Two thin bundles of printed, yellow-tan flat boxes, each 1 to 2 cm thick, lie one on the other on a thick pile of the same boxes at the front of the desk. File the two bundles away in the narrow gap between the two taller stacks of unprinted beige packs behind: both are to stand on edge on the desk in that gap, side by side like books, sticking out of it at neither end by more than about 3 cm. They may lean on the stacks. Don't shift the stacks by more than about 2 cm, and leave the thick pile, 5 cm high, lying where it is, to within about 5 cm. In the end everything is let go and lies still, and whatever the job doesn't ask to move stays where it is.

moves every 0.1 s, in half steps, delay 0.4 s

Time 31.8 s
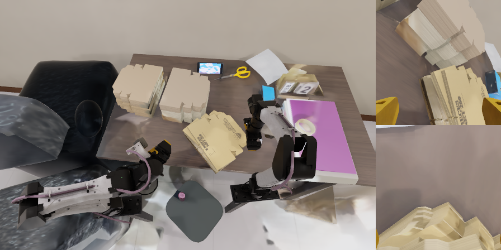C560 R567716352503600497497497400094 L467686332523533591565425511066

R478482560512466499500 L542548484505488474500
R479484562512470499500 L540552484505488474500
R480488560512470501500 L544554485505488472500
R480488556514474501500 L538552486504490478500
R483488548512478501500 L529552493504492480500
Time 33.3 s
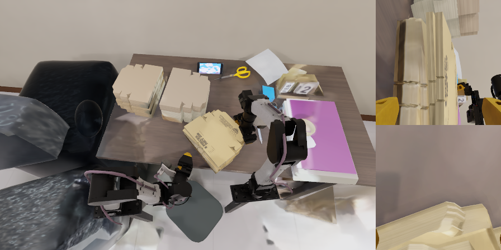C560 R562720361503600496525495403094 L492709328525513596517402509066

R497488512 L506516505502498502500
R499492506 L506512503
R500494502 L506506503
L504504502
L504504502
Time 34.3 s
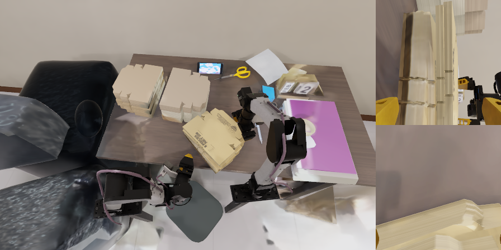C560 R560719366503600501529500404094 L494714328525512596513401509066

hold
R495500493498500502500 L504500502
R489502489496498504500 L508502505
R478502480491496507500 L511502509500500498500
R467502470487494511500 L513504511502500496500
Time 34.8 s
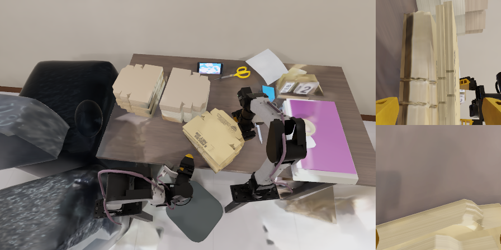C560 R560719366503600501529500404094 L494714328524511596514401508066

R458500461484494516500 L519506514
R449502454480494520500 L521510514
R450502457482494520500 L515508510
R448502456482494522500 L515506508
R450502457482494522500 L515506506500506500500
R450502457482494522500 L515504506
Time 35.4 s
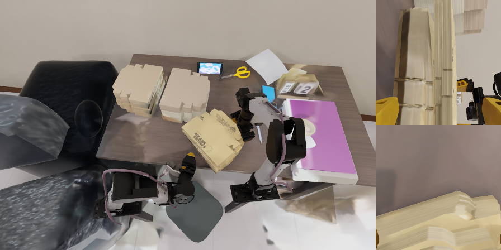C560 R558718363502600497531497405094 L497714330523509597511401507066

R452502461484494520500 L514506503
R457502465486496519500 L512504501
R461502468486496519500 L512504501
R463502468486498517500 L512506501498506498500
R463502466486498517500 L514506503
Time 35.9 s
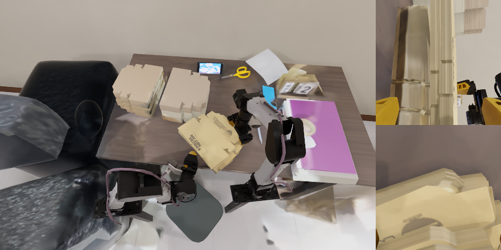C560 R553718358497599490534492406094 L498715332522508597511401506066

R463502466486498517500 L514506503
R467502468488498517500 L512504501
R471502473488498515500 L510504501
R474502475491498513500 L508504499
R476504475491498513500 L508504499
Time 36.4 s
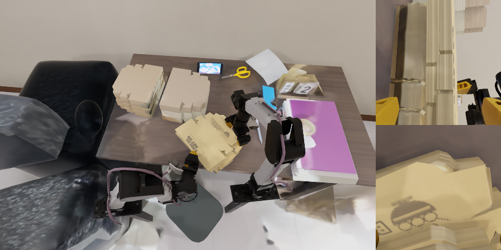C560 R550717356493599486535490407094 L499715332523508597511401506066

R478504476491498511500 L508504499
R478504476491498511500 L506504499
R480504478491498511500 L504502500
R488504483493500507500
R494506485494500503500
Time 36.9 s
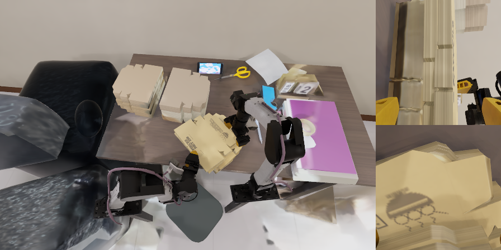C560 R549717355491599485536489407094 L500715333523508597511401506066

R497506488
R501504490
R501504492
R503504494
R503504494
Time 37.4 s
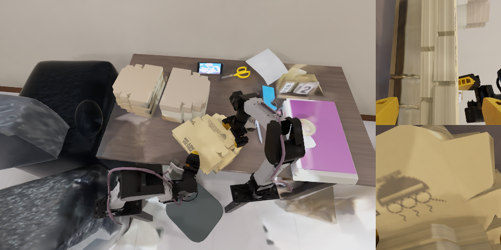C560 R546717353487598483537489408094 L501716333525509596511401506066

R502504496
R504504496
R504504496
R504504498
R504504498
R502504498
R502504500
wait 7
R508492505 L505502507502496498460
R513482509502498498500 L511504513502494496460
R523460514506492497500 L511504511502496498460
R528438525515486496500 L511494511502496498469
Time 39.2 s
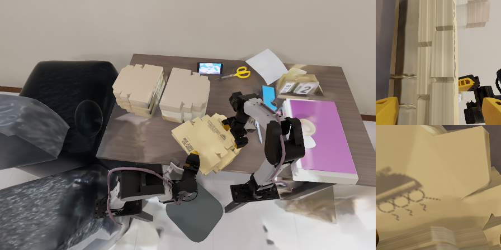C560 R546717352486597481537487408094 L501716333525509596511401506066

R530416535525476493500 L511488509502498498473
R533400546535470492500 L511486509502500500475
R539388552543466489500 L504468502502500504476
R544382555550464483500 L497448494501502508476
R549384551548464479500 L485416488499506512477
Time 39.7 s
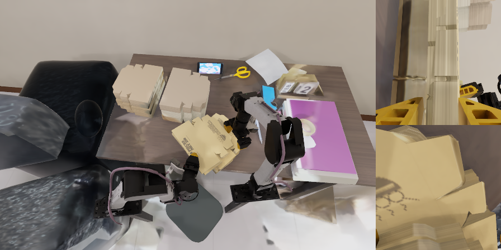C560 R549714349491596475540480411094 L501717333523508597510401506025

R549386547547464479500 L472396481500510518478
R544404543542470480500 L462392480500512520479
R538418538538476484500 L458398481500512522480
R533430534534482485500 L462404482502512520481
R527442531529488489500 L459400486502512518482
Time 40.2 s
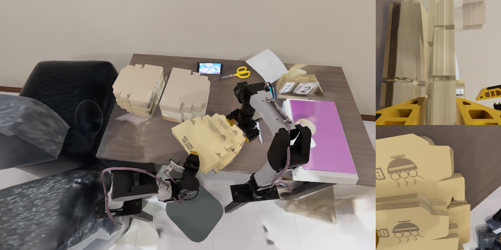C560 R553698352500599486558489419094 L500711333524512596515402508021

R523450529527494493500 L457396489502512518490
R521456526525498495500 L461396492502512516490
R519456526525500495500 L460392498504512519490
R519456526525502495500 L459384504504514521490
R519456526525502495500 L469394507506510515490
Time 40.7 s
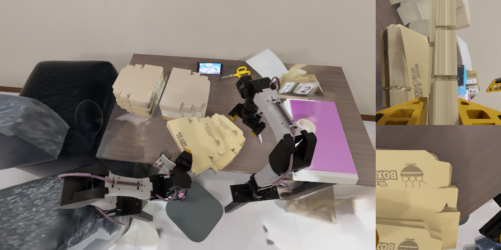C560 R556691354506600495568492427094 L492698330530523592537408511019

R516464520521502496500 L466396513508512517490
R513480513512502497500 L460394516508514521490
R507494507 L448390521507518529490
R505500507 L443390526509518531490
R502500504 L447392529509520531490
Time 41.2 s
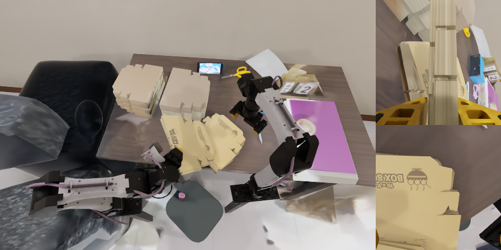C560 R557687355508600501570496428094 L483688328534537587557418513019

R500500504 L449390529509522529490
L449396529509524527490
L448402531511524525490
L456398532514526520490
L464392536519528514490
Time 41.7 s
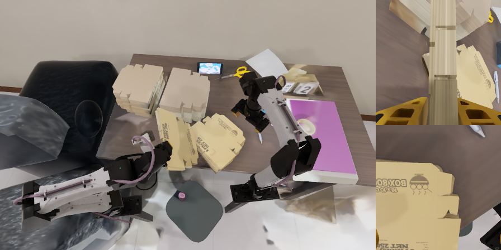C560 R559685356509599505569497428094 L471681331531554578579440510018

L464400538518528516490
L462414538518530520490
L462424538515530526490
L470430537516530524490
L484426533521526514490
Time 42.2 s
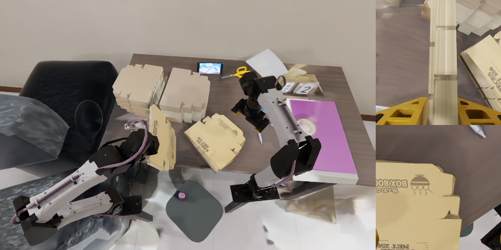C560 R559685356509599505569498428094 L458681336523570567594466503018

L491422529523524509490
L491422527521520506490
L491424527521516506490
L493426527522514504490
L499426526524510501490
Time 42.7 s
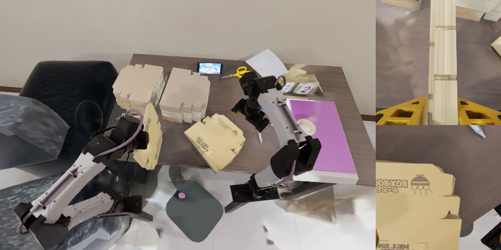C560 R559685356509599505569498428094 L448682340516579559599487491018

L497428526524508499490
L495430526522508500490
L491430527522508502490
L493430525522506500490
L498432522522504498490
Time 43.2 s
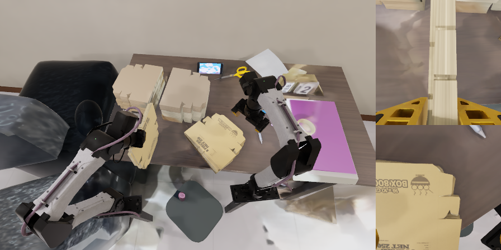C560 R559685356509599505569498428094 L444682342514582556598495482018

L502432520523502496490
L504432519523502494490
L504434519523500492490
L502434518523500492490
L502438516521500492490
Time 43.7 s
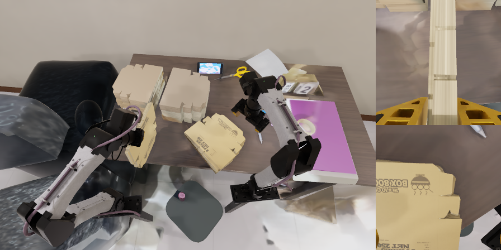C560 R559685356509599505569498428094 L443682343513583555598500478018

L503448512519498494490
L501464508515498496490
L498480502508498497490
L498490500
L500496500
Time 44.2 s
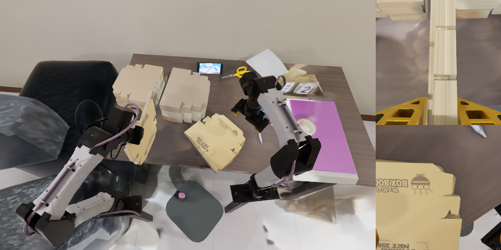C560 R559685356509599505569498428094 L443677345514580558597500477018

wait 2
L502498516
L503500532
L508502559
L516512580
L517522566494504501490
L521526565492506501490
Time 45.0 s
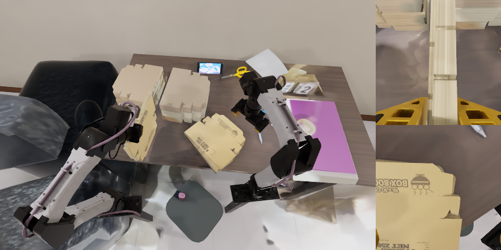C560 R559685356509599505569498428094 L443673346515576563598499478018

L523524567492508501490
L526518577494508499490
L527518583496506500490
L526518581496506500490
L527520585494506499490
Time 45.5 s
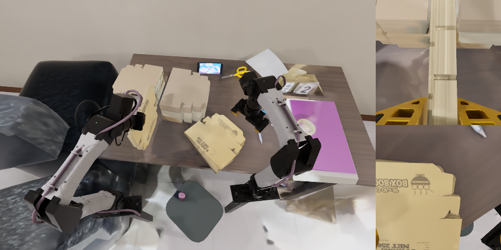C560 R559685356509599505569498428094 L444673360513575564598500481018

L520520558494506499490
L520520558496506500490
L521518565496506500490
L526518581496506498490
L520520560496506498490
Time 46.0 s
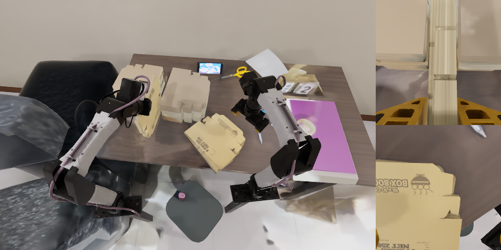C560 R559685356509599505569498428094 L449675377513576564598501480018

L520522558494506497490
L521520565494506499490
L526518581496506498490
L520520558496506498490
L520524554494506501490
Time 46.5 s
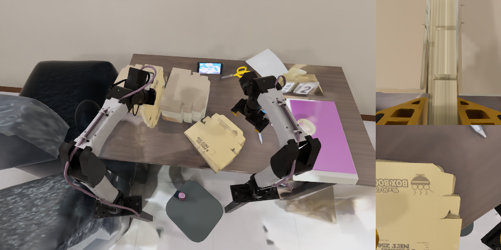C560 R559685356509599505569498428094 L452676390512576564598501480018

L522524555494506503490
L527522565498504504490
L519520546
L519522532497504506490
L518522524497504510490
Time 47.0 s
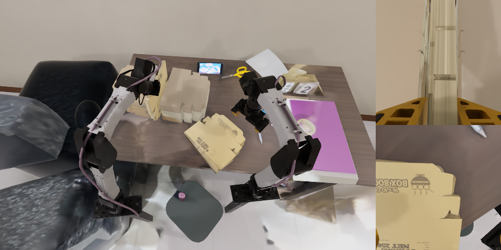C560 R559685356509599505569498428094 L456677404512576564598502480018

L522522524499504510490
L522524520497504510490
L523524512497504510490
L519522508497504508490
L517522506497504508490
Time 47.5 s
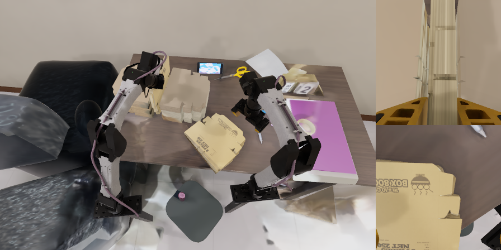C560 R559685356509599505569498428094 L459679414510575565598504480018

L516522504497502510490
L516524504497502510490
L516528504497502510490
L512526501497504510490
L508522499497504508490
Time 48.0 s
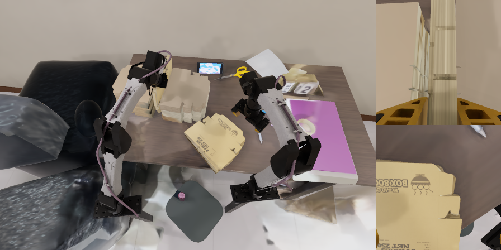C560 R559685356509599505569498428094 L461681417508575565598507479018

L506516499497502506490
L504516498497502506490
L504516498497502506490
L506516499
L506516499
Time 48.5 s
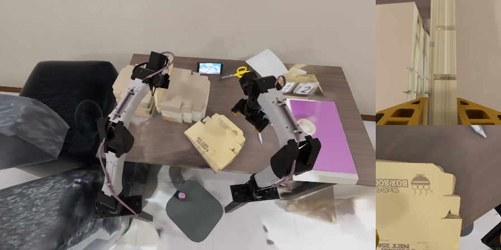C560 R559685356509599505569498428094 L463682417506575565597510479018

L504514498
L502510498
L500506498
L500506498
L500506500
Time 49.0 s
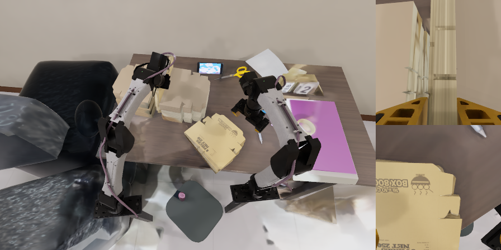C560 R559685356509599505569498428094 L463683417505576565597512478018

L500506500
L500506500
L500506500
L500506500
L500506500
L500506500
L500506500
L500500500498500500514
L500496500498500500508
L500496498498500500517
L497528490490500503510
L496552485483502504528
L498552486481502504522
L497540476482502502531
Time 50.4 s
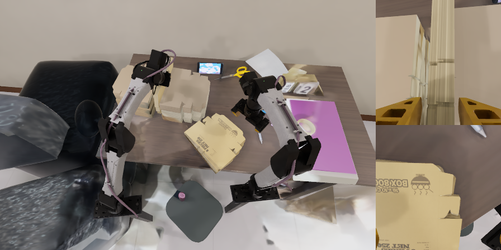C560 R559685356509599505569498428094 L464677419506572569597512479030

L495530469482502502521
L493514451482504500510
L491486435487504495500
L487458412494504485500
L489448396494504479500
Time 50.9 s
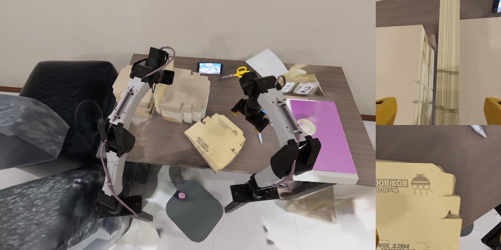C560 R559685356509599505569498428094 L464675419505570571597513480074

L494462401492506477500
L501486412488506477500
L508530443482506484500
L512560465477506491500
L516576480474506495500
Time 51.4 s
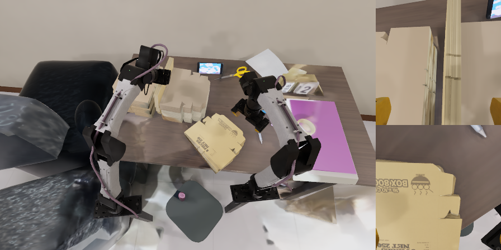C560 R559685356509599505569498428094 L460660408509566575598509481079

L514578483474506497500
L514574483476506497500
L512574483476506497500
L510562485480504498500
L507540489486502499500
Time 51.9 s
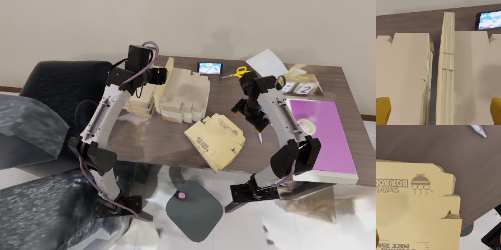C560 R559685356509599505569498428094 L459651401514562577598503480079

L503524492492502499500
L500514496
L498508498
hold
L498494502
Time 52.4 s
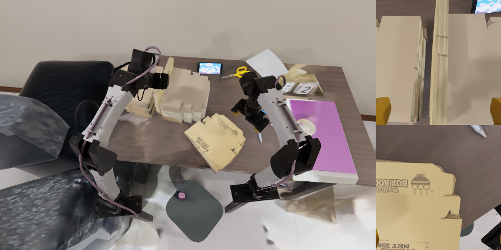C560 R559685356509599505569498428094 L460659399516568571598499478079

L498494502
L498494502
L498494502
L498494500
L498494500
L500494500
L500496500
L500496500
L500496500
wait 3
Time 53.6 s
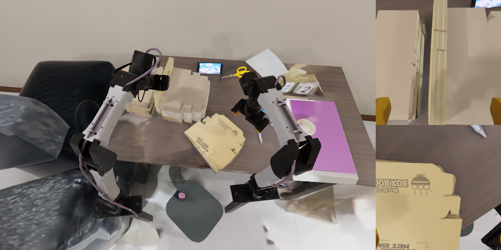C560 R559685356509599505569498428094 L461661398517569570597499478079

hold
hold
hold
hold
hold
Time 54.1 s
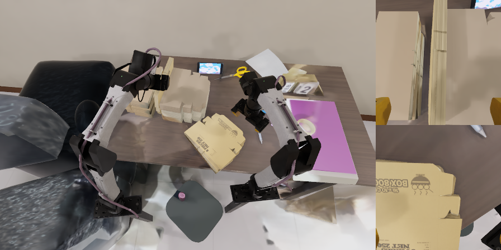C560 R559685356509599505569498428094 L461660398517569570597499478079

hold
hold
hold
hold
hold
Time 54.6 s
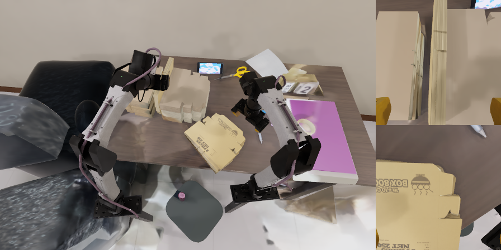C560 R559685356509599505569498428094 L461660398517569570597499478079

done
